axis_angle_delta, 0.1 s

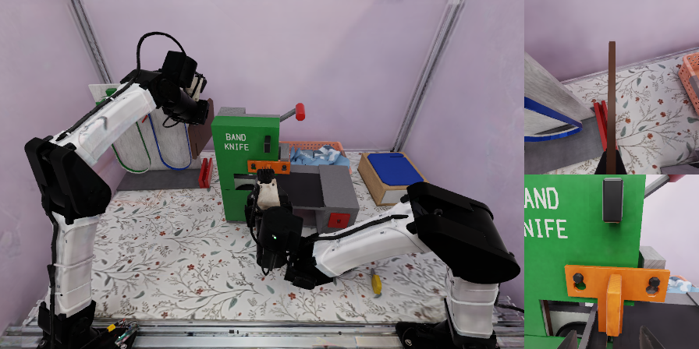R 273 -1 231, 100 4 6, 4 -100 6, 46. L 524 202 292, 74 -11 -67, -23 -97 -10, 5. Camera -174 6 647, 77 1 -64, 0 -100 -1

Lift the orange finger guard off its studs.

right position: 1.3 -0.3 0.4; rotation: 0.45 -0.11 -0.89 3.5; gripper: 4.7
left position: 2.3 0.8 -2.8; rotation: -0.47 -0.01 0.88 6.3; gripper: 0.0
